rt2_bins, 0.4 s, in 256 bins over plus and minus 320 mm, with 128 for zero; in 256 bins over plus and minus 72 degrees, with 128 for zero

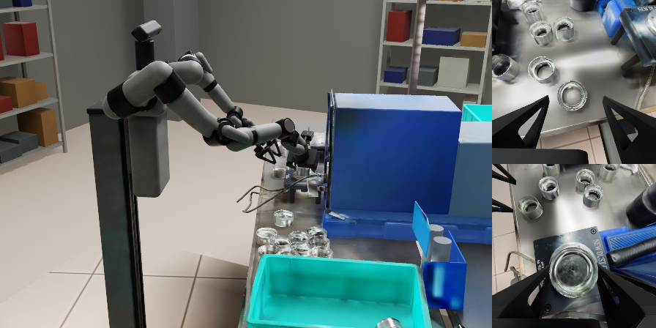R 501 260 122, 15 60 -79, 97 -24 0, 68. L 380 485 80, 70 -12 -71, -18 -98 0, 89. Camera 499 -1749 869, -10 93 -34, 99 11 0

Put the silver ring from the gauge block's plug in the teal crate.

0 128 128 136 128 128 128 114 128 128 128 128 128 128 0
